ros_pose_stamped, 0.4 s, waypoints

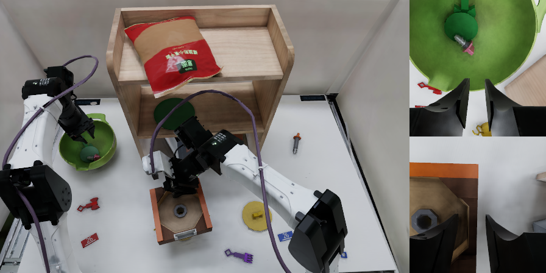R 285 85 153, -18 68 -71, 97 26 0, 36. L 467 377 142, 24 14 -96, 69 -72 6, 20. Camera 0 11 831, 56 -2 -83, -1 -100 2
right_pose: {position: {x: 0.2850, y: 0.0851, z: 0.1531}, orientation: {x: -0.561, y: -0.733, z: -0.234, w: 0.304}}
right_gripper: {position: 0.0358}
left_pose: {position: {x: 0.4668, y: 0.3769, z: 0.1419}, orientation: {x: -0.918, y: -0.371, z: -0.139, w: 0.021}}
left_gripper: {position: 0.0204}

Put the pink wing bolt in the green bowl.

right_pose: {position: {x: 0.2884, y: 0.0629, z: 0.2147}, orientation: {x: -0.567, y: -0.730, z: -0.237, w: 0.299}}
right_gripper: {position: 0.0364}
left_pose: {position: {x: 0.4363, y: 0.3649, z: 0.0871}, orientation: {x: -0.958, y: -0.286, z: -0.033, w: 0.010}}
left_gripper: {position: 0.0212}
